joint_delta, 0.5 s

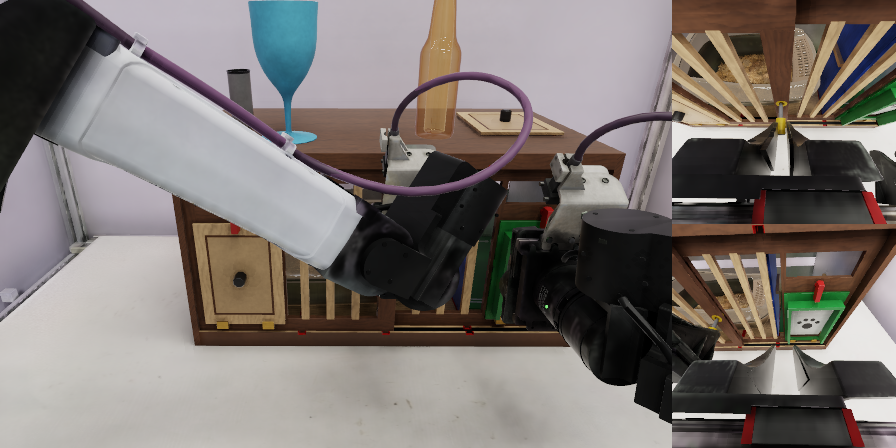R joints 37 65 14 44 35 4, 314 -197 156, 100 1 -9, 1 -100 0, 28. L joints -61 113 76 3 -58 -30, 353 -53 149, 96 3 -29, 3 -100 -1, 14. Camera -145 6 425, 92 2 -40, 2 -100 0

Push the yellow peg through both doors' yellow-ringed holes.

R500500500500500500501 L511512511512507511486
